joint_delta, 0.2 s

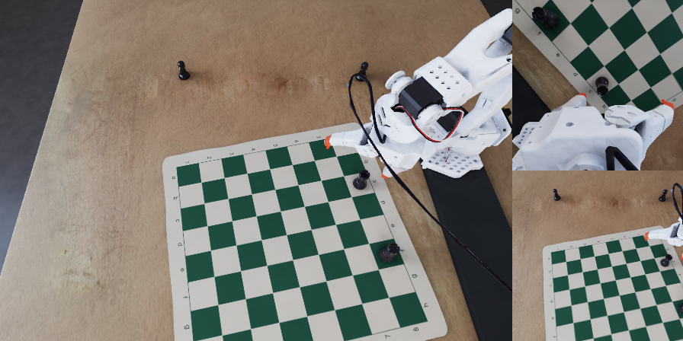R joints -25 -30 44 77 -52, 122 51 56, -2 -1 -100, 86 -50 -1, 85. Camera 293 285 493, 0 -48 -88, -100 5 -3

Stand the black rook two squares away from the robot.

R510511545427504458
